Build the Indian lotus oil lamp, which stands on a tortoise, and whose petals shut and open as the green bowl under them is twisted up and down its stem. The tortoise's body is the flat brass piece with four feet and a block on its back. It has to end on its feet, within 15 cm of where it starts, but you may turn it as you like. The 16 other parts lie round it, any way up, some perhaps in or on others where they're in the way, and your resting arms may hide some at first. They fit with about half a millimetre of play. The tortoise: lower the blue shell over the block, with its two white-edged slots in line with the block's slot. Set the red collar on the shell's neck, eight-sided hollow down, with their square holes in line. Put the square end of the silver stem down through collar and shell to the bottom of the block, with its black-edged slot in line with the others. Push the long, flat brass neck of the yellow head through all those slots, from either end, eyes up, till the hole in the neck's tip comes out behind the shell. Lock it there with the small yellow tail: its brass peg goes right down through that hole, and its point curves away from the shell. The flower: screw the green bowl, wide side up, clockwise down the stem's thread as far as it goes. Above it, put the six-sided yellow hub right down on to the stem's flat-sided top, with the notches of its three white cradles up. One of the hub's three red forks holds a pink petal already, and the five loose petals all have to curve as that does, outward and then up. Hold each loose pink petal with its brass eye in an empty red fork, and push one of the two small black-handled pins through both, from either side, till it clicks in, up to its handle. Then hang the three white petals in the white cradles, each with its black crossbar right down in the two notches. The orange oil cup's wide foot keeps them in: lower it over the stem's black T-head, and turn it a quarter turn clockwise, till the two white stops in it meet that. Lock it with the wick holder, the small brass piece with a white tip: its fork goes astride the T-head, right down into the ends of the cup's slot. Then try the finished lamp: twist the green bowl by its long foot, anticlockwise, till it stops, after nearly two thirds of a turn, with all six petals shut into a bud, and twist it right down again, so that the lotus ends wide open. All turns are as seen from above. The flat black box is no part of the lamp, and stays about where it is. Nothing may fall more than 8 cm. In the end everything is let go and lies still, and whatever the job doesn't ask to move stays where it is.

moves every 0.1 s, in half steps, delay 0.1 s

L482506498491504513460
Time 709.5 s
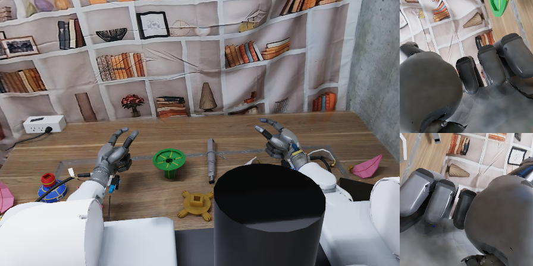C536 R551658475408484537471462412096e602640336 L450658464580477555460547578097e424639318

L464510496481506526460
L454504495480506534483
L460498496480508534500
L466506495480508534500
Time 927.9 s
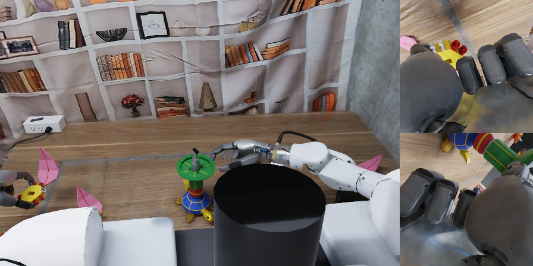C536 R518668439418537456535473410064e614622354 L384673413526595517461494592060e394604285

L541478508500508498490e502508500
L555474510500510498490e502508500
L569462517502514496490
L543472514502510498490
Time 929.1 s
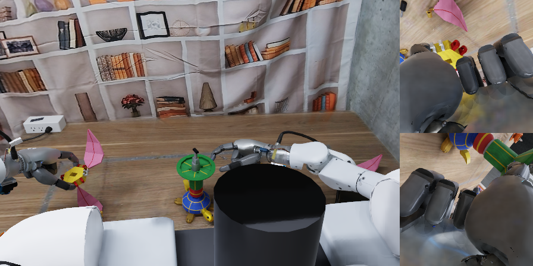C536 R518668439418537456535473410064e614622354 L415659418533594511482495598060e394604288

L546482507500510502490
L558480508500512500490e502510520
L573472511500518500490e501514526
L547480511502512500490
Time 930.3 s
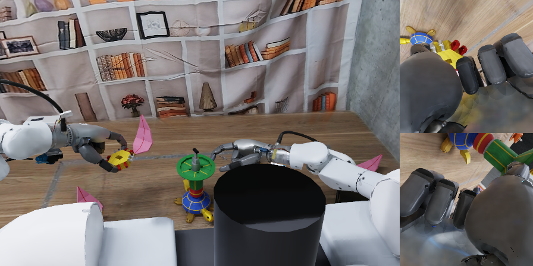C536 R518668439418537456535473410064e615621354 L447647423532595502508495600060e393605303

R517484516504508498500 L547480511502510502490e511526533
R533468533510516497500 L561478512502514504490
R540458540515518495500 L575470516504518504490
R522472522508510497500 L551478513502512504490
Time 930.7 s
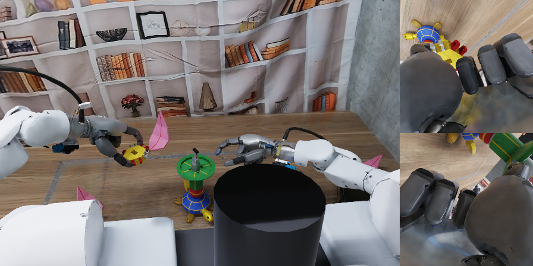C536 R522664444416540465528477407064e618619352 L458644424529596499517496598060e394608310

R511470507508512497500 L551480513502510504490
R512462505512516497500 L561478514501514506490
R512452503515518495500 L577474512503518506490
R504466500510510497500 L553478511504512504490
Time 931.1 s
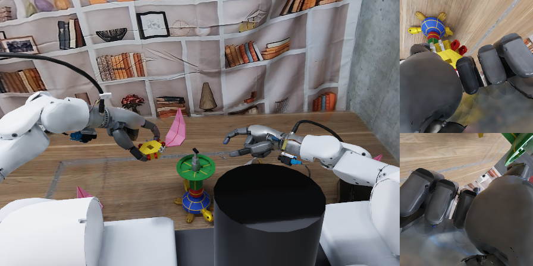C536 R527658447413545478516483403064e624615347 L468641426525597496526497597060e397609320

R495466487510510497500 L553478511502512504490
R495460485512516497500 L561480514501514508490
R492452479515518495500 L575474516503516508490
R490468483508510497500 L551480511504510504490
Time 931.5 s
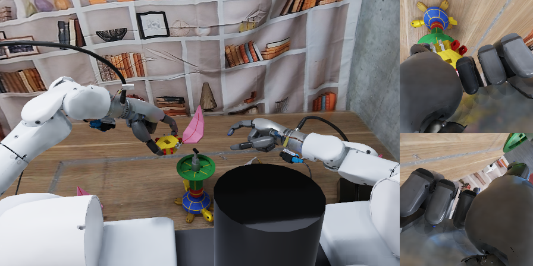C536 R528650447413549493504491400064e630610342 L480637428520598495535498594060e401611330

R479466468510510497500 L551484511502510504490
R476456459515518495500 L561486512501514508490
R467452448515516495500 L569482511501516508490
R459454444512512497500e505506472 L547490509503510506490
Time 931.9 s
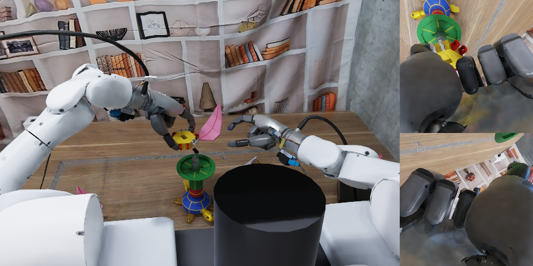C536 R526643441415552508491500400064e634606337 L491634430515599494542499591060e406612340

R460460442510512497500e499522474 L531502507502506504490
R460458442510514499500 L526510505500506504490e508488519
R466466456508510501500 L520508504e502486516
R462474454506502503500 L512506503
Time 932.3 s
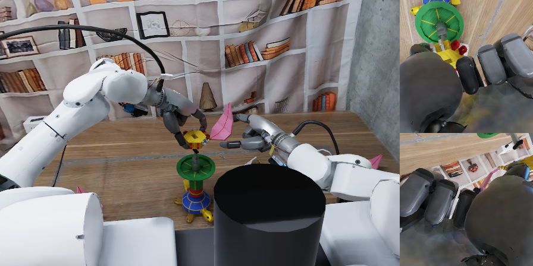C536 R521636433419554522480509402064e634608333 L497635431511599494547500588060e410611346

R470484459504502500500 L504508502
R475492465502504498500 L500512500
R477490472502504500500e485532492 L500512502
R473486469e487528493 L500512502
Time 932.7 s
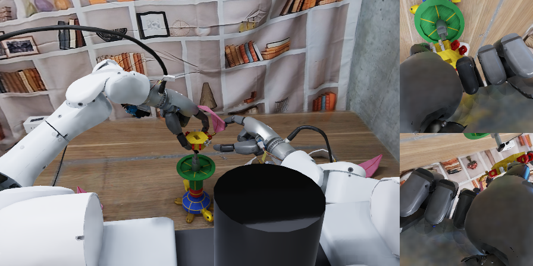C536 R517634427421555527475512404064e633612333 L498636431511599494548500588060e410610347

R473482469502498504500 L498510504
R469476469504496504500 L497508506
R465474466503494506500 L497510508
R463474464503494506500 L497510508
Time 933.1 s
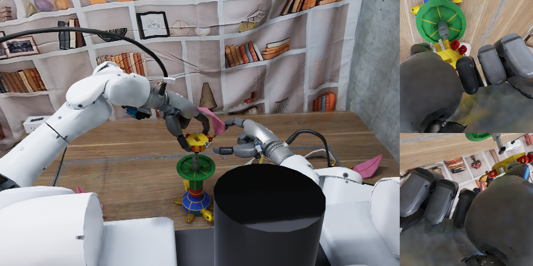C536 R517634426423556531472514405064e631616332 L498637430511599494548500588060e410611346

R461472464503494508500 L495510508
R461474466501492508500 L497508508
R463472470501490508500 L499504508
R463470472501490510500 L499504510
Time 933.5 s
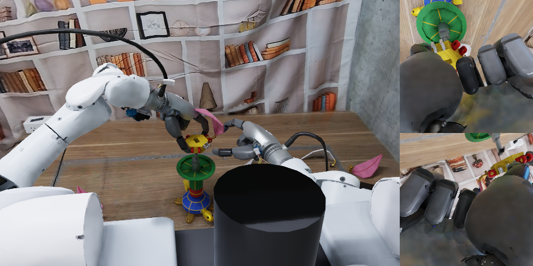C536 R517635425425557533470515406065e630617332 L498638430511599494548500588060e409611346

R463470472501490510500 L499504510
R465470472501490510500 L499504510
R465470470501490510500 L499504510
R465470470501490510500 L499504510
R465470472501490508500 L499504510
R465470472501490508500 L499504510
R463470472501490510500 L499504510
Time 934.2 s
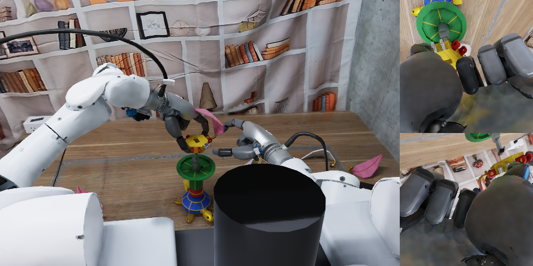C536 R517635425425557533470515406065e630617332 L498638430511599494548500587060e409611346

R463472472501490510500 L499504510
R463472472501490510500 L499504508
R465472472501490510500 L499502512503490506490
R465472472501490510500 L498502518505484513490
R463470472501490510500 L498508516503486508490
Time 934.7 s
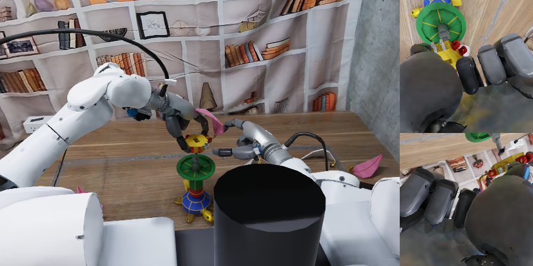C536 R517635425425557533470515406065e629617332 L498637430508600495546501589060e410611346

R461468470501488510500 L495514514502492502490
R459466468501488510500 L490516515502494502490
R461464470503488510500 L490518515502494502490
R459462470503488510500 L492522515e492496495
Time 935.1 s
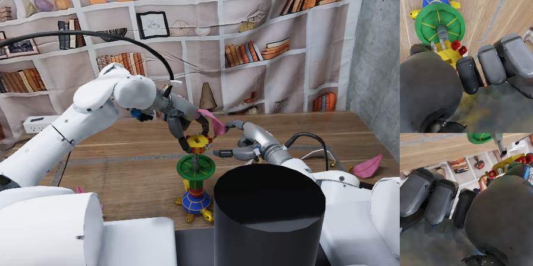C536 R518636425426558533469514406065e629617332 L498638430506600495543501590060e410611346

R459462470503488512500 L493520513e492494495
R457460470503488512500 L489516511
R457456470505488513500 L491512511
R457456470505488513500 L491512511
